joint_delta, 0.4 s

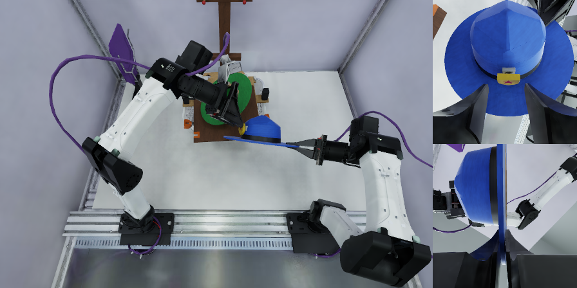R joints -17 55 51 -73 -72 69, 175 -175 280, 34 89 -31, -84 13 -53, 4. L joints -35 102 113 -66 49 -12, 239 -18 315, -11 -84 -53, -56 -39 73, 46. Camera -117 18 842, 47 4 -88, 0 -100 -4

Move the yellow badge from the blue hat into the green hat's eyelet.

R500500500500501500496 L475493455564490455501
